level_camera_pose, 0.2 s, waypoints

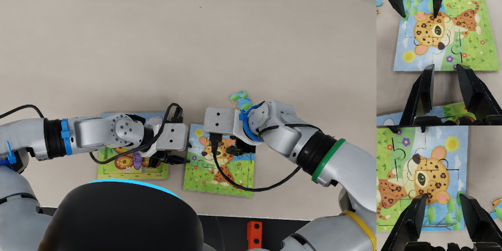R 90 654 182, -31 95 4, 15 0 99, 45. L -4 658 155, 74 67 -9, -11 -1 -99, 29. Camera 672, 0 95 31, 100 0 0
R523663296469595504515500599045 L499664289574567491489499401029

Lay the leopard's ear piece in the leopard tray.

R523663296469595504515500599055 L497667288571570490490497401030
